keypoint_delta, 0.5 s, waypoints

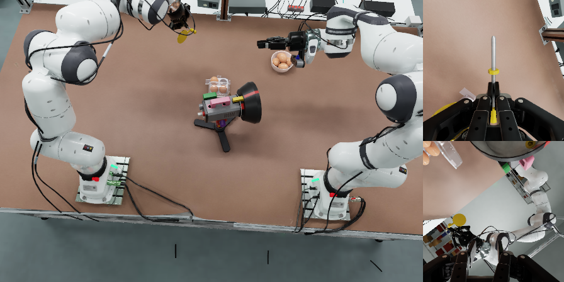R 208 898 767, -99 10 -3, -4 -62 -78, 38. L -110 1002 963, 25 93 26, 61 -36 71, 5. Camera 1276, 1 93 36, 100 -1 0

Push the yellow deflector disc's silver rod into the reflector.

R455386516532504585502569574 L603375424534473526552475530
